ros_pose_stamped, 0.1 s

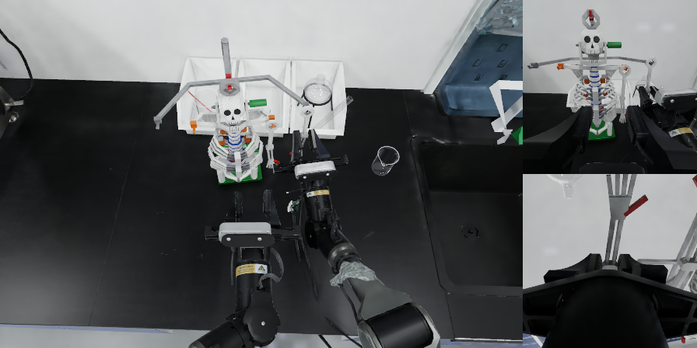R 605 -93 211, 95 18 26, -17 98 -4, 16. L 422 12 270, 100 4 -7, 4 -100 -1, 37. Camera 170 -13 839, 47 2 -88, 4 -100 0
right_pose: {position: {x: 0.6054, y: -0.0932, z: 0.2106}, orientation: {x: -0.067, y: 0.604, z: 0.058, w: 0.792}}
right_gripper: {position: 0.0163}
left_pose: {position: {x: 0.4224, y: 0.0115, z: 0.2698}, orientation: {x: -0.730, y: -0.013, z: -0.683, w: 0.017}}
left_gripper: {position: 0.0375}

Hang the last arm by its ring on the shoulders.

right_pose: {position: {x: 0.5982, y: -0.0906, z: 0.2141}, orientation: {x: -0.065, y: 0.598, z: 0.064, w: 0.796}}
right_gripper: {position: 0.0000}
left_pose: {position: {x: 0.4225, y: 0.0117, z: 0.2698}, orientation: {x: -0.730, y: -0.013, z: -0.683, w: 0.018}}
